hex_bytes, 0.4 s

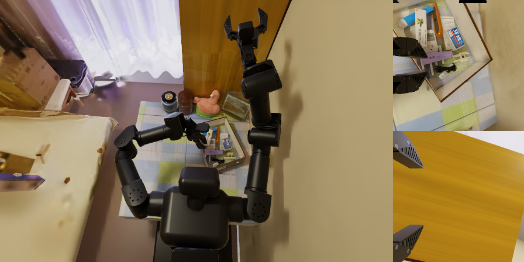R 200 536 819, -5 -13 99, 96 -27 2, 108. L 73 1231 530, 45 88 -11, -23 0 -97, 28. Camera 1429, 2 89 45, 100 -2 0

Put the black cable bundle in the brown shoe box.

done
